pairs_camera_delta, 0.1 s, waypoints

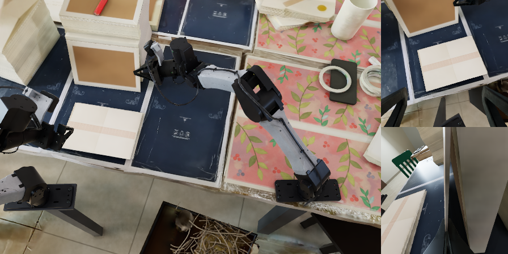R -181 -189 1138, -98 7 21, 12 -64 76, 2. L -365 -9 886, 26 -18 95, 90 39 -17, 95. Camera 1026, 1 -43 -90

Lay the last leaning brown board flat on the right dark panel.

R: position x=-1 y=-2 z=-26 rotation rx=-0.3 ry=+0.1 rz=-0.2 grip=-2 | L: position x=-1 y=+0 z=+0 rotation rx=+0.1 ry=-0.4 rz=-0.5 grip=+1
